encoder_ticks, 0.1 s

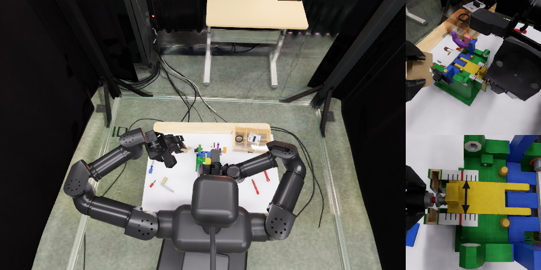R joints -89 -29 120 -133 -156 -22 -59, 297 10 75, 17 17 -97, 1 -98 -17, 23. L joints -103 76 -106 -125 5 -15 -52, 390 148 255, 20 -56 -81, -40 70 -59, 23. Camera -88 36 1337, 46 1 -89, 3 -100 1
1036,1718,3415,540,275,1800,1372,23,875,2909,837,630,2109,1874,1459,23

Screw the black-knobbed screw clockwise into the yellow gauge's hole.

1058,1630,3431,515,327,1822,1492,0,875,2909,837,630,2109,1874,1459,0
